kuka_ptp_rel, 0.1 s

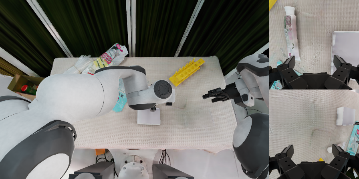R joints 1 22 -32 -120 41 108 78, 467 -396 130, -8 57 -82, 0 82 57, 85. L joints 8 28 -43 -127 53 148 -31, 469 -87 90, 22 0 -97, -97 0 -22, 84. Camera 194 11 884, 38 0 -92, 4 -100 1

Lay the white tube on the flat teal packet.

R: GRIP(85.0)
L: PTP_REL {A1 -0.09, A2 2.54, A3 -0.65, A4 3.94, A5 -2.03, A6 -3.15, A7 2.93}
L: GRIP(84.4)
